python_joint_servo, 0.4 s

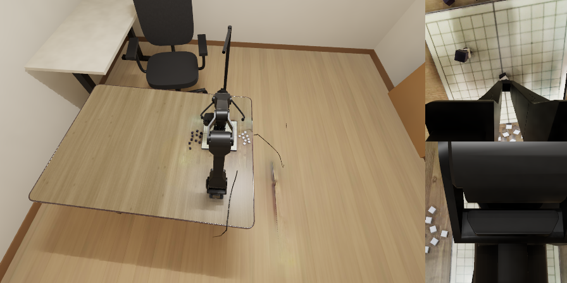R joints 1 102 69 -57 0 -82, 314 5 50, 0 0 -100, 99 -13 0, 8. Camera -199 3 865, 48 4 -88, 9 -100 0
arm.servo_j([0.018, 1.784, 1.211, -0.998, -0.003, -1.426])
arm.gripper.move(0.008)

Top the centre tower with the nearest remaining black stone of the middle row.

arm.servo_j([0.018, 1.783, 1.208, -0.994, -0.003, -1.425])
arm.gripper.move(0.023)
